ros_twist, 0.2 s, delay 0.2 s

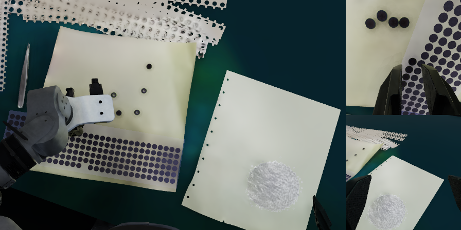R 166 -275 175, 88 40 -26, 40 -92 -6, 82. L 266 174 22, 2 -10 -100, -97 -25 1, 20. Camera 103 -18 960, 21 2 -98, 8 -100 0

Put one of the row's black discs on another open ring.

right_twist: {linear: {x: 0.000, y: 0.000, z: 0.000}, angular: {x: 0.00, y: 0.00, z: 0.00}}
right_gripper: {position: 0.082}
left_twist: {linear: {x: -0.005, y: 0.005, z: -0.028}, angular: {x: 0.00, y: 0.00, z: 0.00}}
left_gripper: {position: 0.020}
